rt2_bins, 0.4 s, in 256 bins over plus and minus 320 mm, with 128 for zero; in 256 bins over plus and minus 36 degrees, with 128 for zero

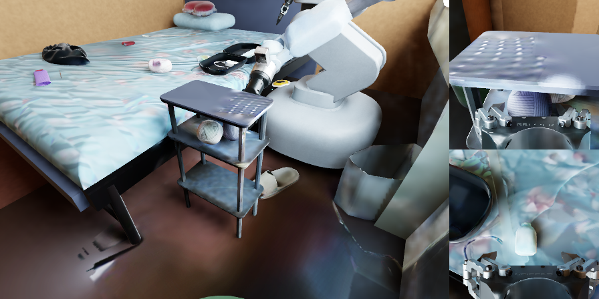R 350 -360 149, 37 17 -91, 41 -91 0, 103. L -20 653 42, -9 88 -47, 99 11 0, 84. Camera -347 1148 407, 47 -63 -61, -81 -59 -2

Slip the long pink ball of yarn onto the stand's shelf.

0 128 128 128 128 128 128 0 130 106 133 128 128 128 46
